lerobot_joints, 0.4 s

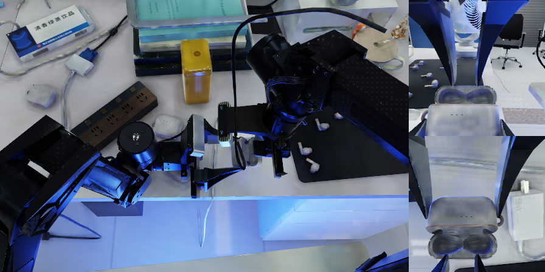R joints 27 91 79 -71 -8 -57, 264 -146 118, 0 16 -99, 99 -11 -2, 21. L joints -40 130 52 82 56 -2, 267 -104 83, -9 -100 3, -100 9 2, 59. Camera 21 -2 688, 43 -7 -90, -11 -99 3
{"right_j1.pos": 26.6, "right_j2.pos": 91.4, "right_j3.pos": 79.1, "right_j4.pos": -71.1, "right_j5.pos": -8.3, "right_j6.pos": -56.7, "right_grip.pos": 24, "left_j1.pos": -39.6, "left_j2.pos": 129.5, "left_j3.pos": 52.0, "left_j4.pos": 82.0, "left_j5.pos": 55.6, "left_j6.pos": -2.5, "left_grip.pos": 67}

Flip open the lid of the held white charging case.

{"right_j1.pos": 25.8, "right_j2.pos": 90.7, "right_j3.pos": 77.2, "right_j4.pos": -70.0, "right_j5.pos": -8.5, "right_j6.pos": -58.5, "right_grip.pos": 23, "left_j1.pos": -40.0, "left_j2.pos": 129.5, "left_j3.pos": 52.1, "left_j4.pos": 82.9, "left_j5.pos": 55.1, "left_j6.pos": -2.4, "left_grip.pos": 21}
